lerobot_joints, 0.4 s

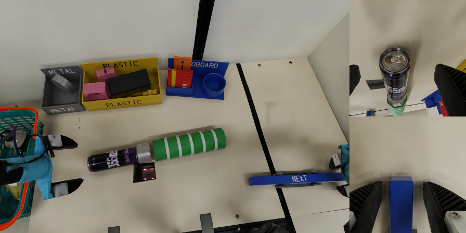R joints -61 98 -55 -10 40 41, 143 -594 21, -1 -23 -97, -100 9 -1, 50. L joints 13 85 -45 -39 56 -58, 280 230 76, 23 -47 -85, 97 14 19, 91. Camera 114 -36 706, 41 -7 -91, -13 -99 2
{"right_j1.pos": -60.6, "right_j2.pos": 98.2, "right_j3.pos": -54.8, "right_j4.pos": -9.5, "right_j5.pos": 40.1, "right_j6.pos": 40.9, "right_grip.pos": 55, "left_j1.pos": 13.5, "left_j2.pos": 84.6, "left_j3.pos": -45.4, "left_j4.pos": -38.9, "left_j5.pos": 55.8, "left_j6.pos": -57.9, "left_grip.pos": 99}

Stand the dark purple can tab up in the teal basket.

{"right_j1.pos": -60.3, "right_j2.pos": 98.3, "right_j3.pos": -54.8, "right_j4.pos": -10.0, "right_j5.pos": 40.4, "right_j6.pos": 41.1, "right_grip.pos": 65, "left_j1.pos": 13.5, "left_j2.pos": 84.6, "left_j3.pos": -45.4, "left_j4.pos": -39.0, "left_j5.pos": 55.8, "left_j6.pos": -57.9, "left_grip.pos": 100}
